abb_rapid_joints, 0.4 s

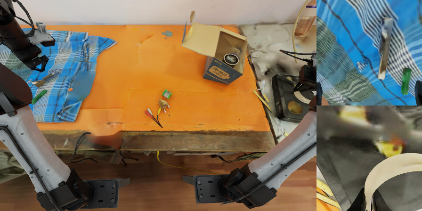R joints -45 142 132 -79 1 -21, 338 -574 71, 0 -2 -100, -41 -91 2, 8. L joints 22 139 136 -75 -15 64, 461 464 124, 9 31 -95, -63 -72 -30, 98. Camera 57 3 567, 41 -3 -91, -4 -100 2
T_ROB_R: MoveAbsJ [-45.0,141.8,131.8,-79.4,1.0,-20.6], vmax, fine, tool0;
T_ROB_R: g_MoveTo 7.9;
T_ROB_L: MoveAbsJ [22.3,138.7,136.2,-75.5,-15.1,63.5], vmax, fine, tool0;
T_ROB_L: g_MoveTo 97.6;

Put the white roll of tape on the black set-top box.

T_ROB_R: MoveAbsJ [-45.7,143.2,131.8,-78.9,-0.4,-21.8], vmax, fine, tool0;
T_ROB_R: g_MoveTo 0.0;
T_ROB_L: g_MoveTo 98.2;
